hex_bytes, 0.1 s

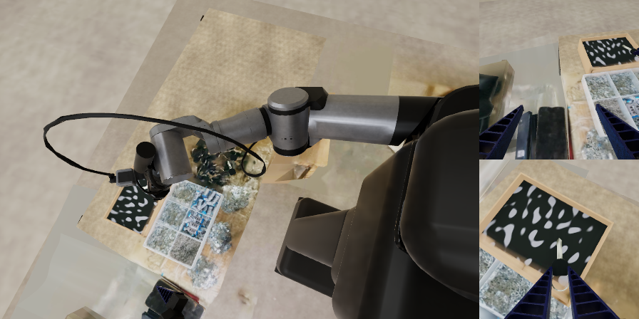R -279 696 130, -51 85 -11, -20 1 98, 23. L -227 603 -186, -70 59 40, 49 -1 87, 103. Camera 761, -1 96 29, 100 1 0

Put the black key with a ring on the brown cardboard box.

7F180580C80E7EA7EBA73800800800800800800000
